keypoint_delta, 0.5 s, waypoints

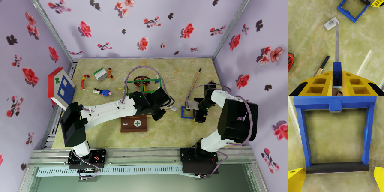R 329 827 363, -13 99 5, 12 -3 99, 93. L 86 693 310, 42 87 26, 54 0 -84, 11. Camera 847, 0 86 50, 100 0 0

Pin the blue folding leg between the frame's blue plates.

R497506501500498490499502499 L500500500494500510506500491
